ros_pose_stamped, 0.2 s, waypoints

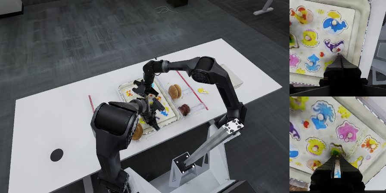R 362 0 27, 0 8 -100, 86 51 4, 10. L 197 39 25, 4 -26 -96, -99 -15 0, 0. Camera -97 217 748, 52 -24 -82, -43 -90 0
right_pose: {position: {x: 0.3624, y: 0.0003, z: 0.0267}, orientation: {x: -0.496, y: -0.867, z: -0.034, w: 0.020}}
right_gripper: {position: 0.0102}
left_pose: {position: {x: 0.1975, y: 0.0389, z: 0.0251}, orientation: {x: 0.753, y: -0.645, z: 0.100, w: 0.088}}
left_gripper: {position: 0.0000}

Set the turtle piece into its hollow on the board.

right_pose: {position: {x: 0.3643, y: 0.0088, z: 0.0340}, orientation: {x: -0.496, y: -0.867, z: -0.051, w: 0.018}}
right_gripper: {position: 0.0000}
left_pose: {position: {x: 0.1953, y: 0.0431, z: 0.0190}, orientation: {x: 0.755, y: -0.643, z: 0.095, w: 0.088}}
left_gripper: {position: 0.0008}
